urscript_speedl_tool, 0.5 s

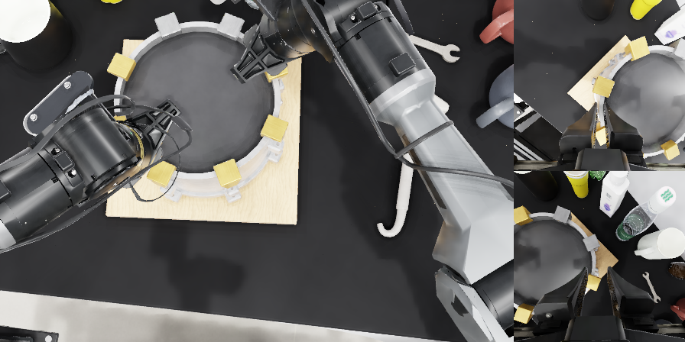R 14 632 304, -25 92 30, 72 -3 69, 31. L -142 665 176, -3 97 26, 73 -16 67, 9. Camera 800, 0 97 22, 100 0 0

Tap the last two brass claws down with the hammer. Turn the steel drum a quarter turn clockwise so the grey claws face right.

speedl(in_tool([-0.002, 0.001, -0.002, 0.01, 0.00, 0.00]), a=5) # right
rq_move(177) # right
speedl(in_tool([0.000, 0.000, 0.000, 0.00, 0.00, 0.00]), a=5) # left
rq_move(255) # left
